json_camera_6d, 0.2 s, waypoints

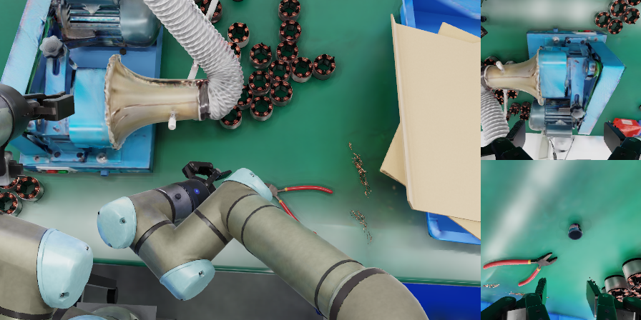R -14 50 1186, 57 -18 80, -55 -81 22, 48. L -307 -91 888, 2 -25 97, -100 -1 1, 87. Camera 1256, 0 -25 -97
{"right": {"position": [-0.014, 0.050, 1.186], "rotation": [-0.607, 0.565, 0.559, -0.550, -0.806, 0.218], "gripper": 0.048}, "left": {"position": [-0.307, -0.091, 0.888], "rotation": [-0.009, 0.969, 0.247, -1.000, -0.013, 0.014], "gripper": 0.087}}

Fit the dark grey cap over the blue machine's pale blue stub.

{"right": {"position": [-0.045, 0.062, 1.218], "rotation": [-0.632, 0.509, 0.584, -0.474, -0.851, 0.227], "gripper": 0.048}, "left": {"position": [-0.307, -0.091, 0.888], "rotation": [-0.009, 0.969, 0.247, -1.000, -0.013, 0.014], "gripper": 0.087}}
